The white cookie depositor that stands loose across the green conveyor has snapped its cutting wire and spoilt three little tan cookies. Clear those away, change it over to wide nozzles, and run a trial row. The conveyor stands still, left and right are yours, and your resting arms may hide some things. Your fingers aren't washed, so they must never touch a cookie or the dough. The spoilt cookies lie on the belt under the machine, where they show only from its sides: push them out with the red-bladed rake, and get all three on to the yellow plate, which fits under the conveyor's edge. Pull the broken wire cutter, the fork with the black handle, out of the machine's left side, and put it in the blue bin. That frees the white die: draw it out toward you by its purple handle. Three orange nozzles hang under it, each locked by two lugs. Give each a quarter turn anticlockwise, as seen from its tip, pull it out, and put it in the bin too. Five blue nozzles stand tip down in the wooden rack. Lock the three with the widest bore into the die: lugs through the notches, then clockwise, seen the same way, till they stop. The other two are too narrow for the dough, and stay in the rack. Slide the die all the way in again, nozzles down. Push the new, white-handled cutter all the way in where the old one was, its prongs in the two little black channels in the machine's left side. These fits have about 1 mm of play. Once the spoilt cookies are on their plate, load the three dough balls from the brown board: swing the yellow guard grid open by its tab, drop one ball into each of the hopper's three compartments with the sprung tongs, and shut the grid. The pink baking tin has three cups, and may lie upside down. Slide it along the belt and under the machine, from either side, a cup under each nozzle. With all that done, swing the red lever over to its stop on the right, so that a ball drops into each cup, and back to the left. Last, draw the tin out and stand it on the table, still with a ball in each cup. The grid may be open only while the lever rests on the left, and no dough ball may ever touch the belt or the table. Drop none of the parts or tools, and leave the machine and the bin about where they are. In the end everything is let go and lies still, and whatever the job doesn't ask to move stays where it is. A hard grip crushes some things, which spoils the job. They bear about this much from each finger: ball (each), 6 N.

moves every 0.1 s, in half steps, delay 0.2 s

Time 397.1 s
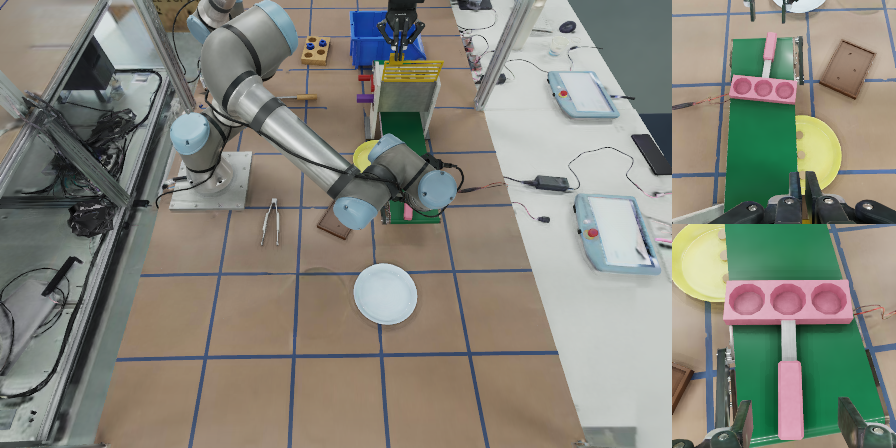C560 R556711392506586550599501488062 L545657473500590456400501502007

L500506496
hold
hold
R500500500500500500480 L500498512
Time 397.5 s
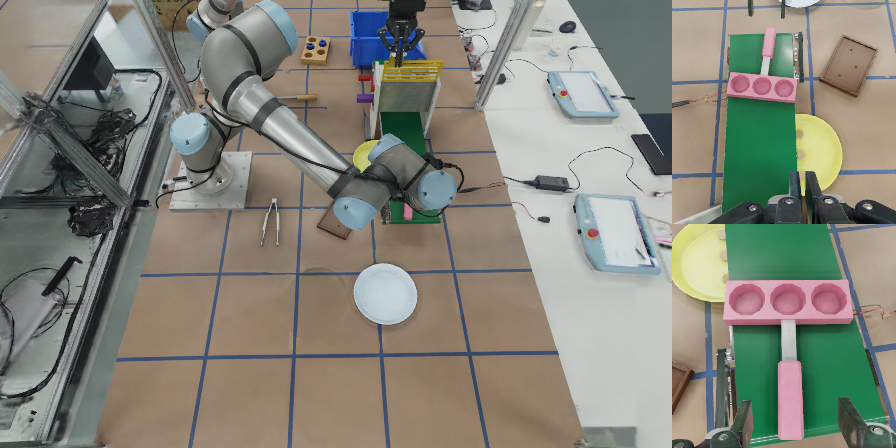C560 R556711392506586550599501488062 L545660471500591458400500502007

R500500500500500500480 L500498524
R500500500500500500480 L501496536
L501490544
R500500500500500500492 L501486546
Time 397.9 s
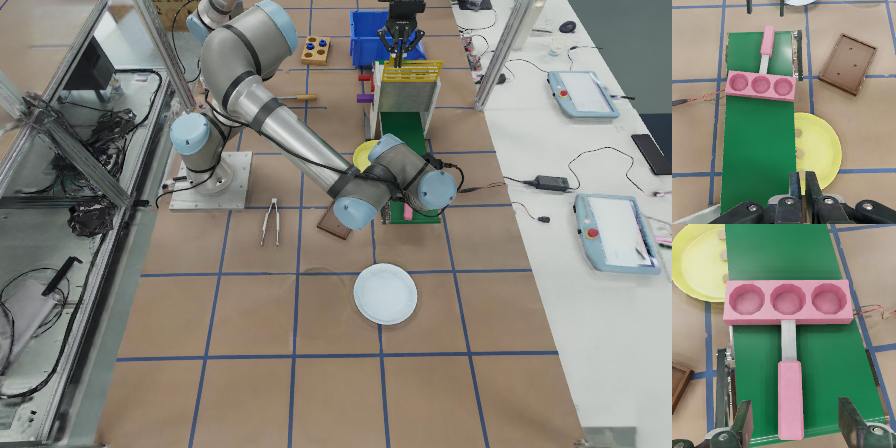C560 R556711392506586550599501488056 L545661472499591458400500502007

L501486548
L501486548
L501486548500500500500
L501488548
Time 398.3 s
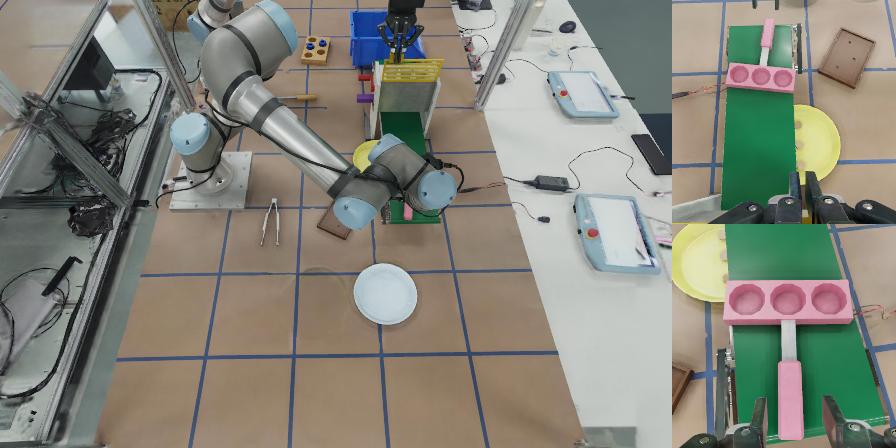C560 R556711392506586550599501488042 L545660477499591459400500502007

L501490548
L501492550502500500500
L501494550
L501498550
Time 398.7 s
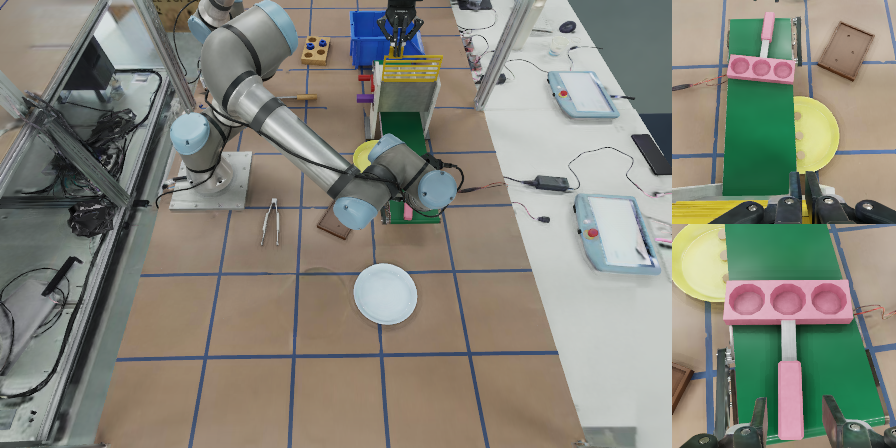C560 R556711392506586550599501488042 L545659482499591459400500502007

L501500550
L501504550
L501504548502498498500
L501508548
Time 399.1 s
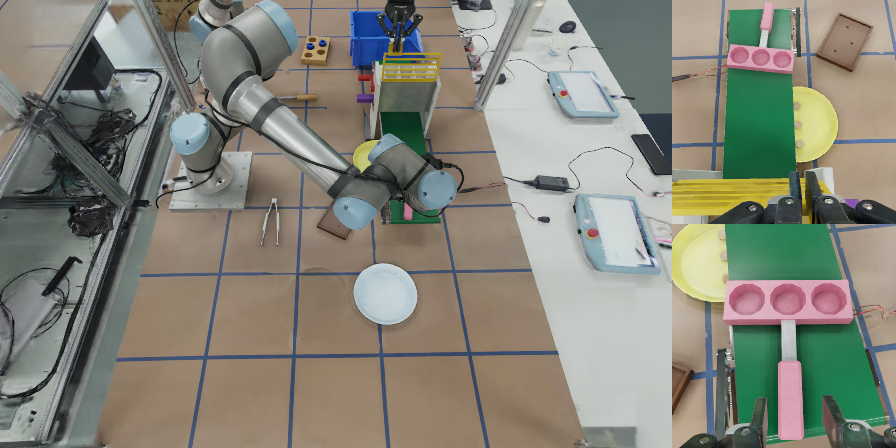C560 R556711392506586550599501488042 L545659488499591460400499502007

L501510548
L501512546
L501516546502500500500
L501518544
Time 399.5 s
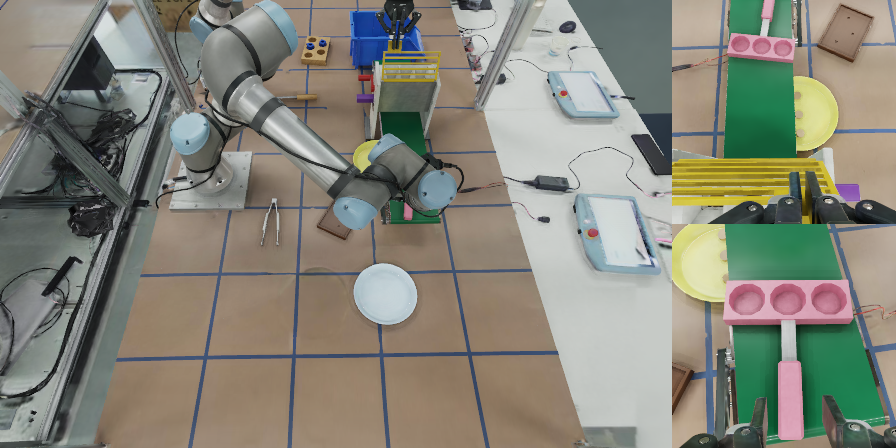C560 R556711392506586550599501488042 L545661493499592460400500502007

L503520542
L503522540
L503524540
L501526538502500498500
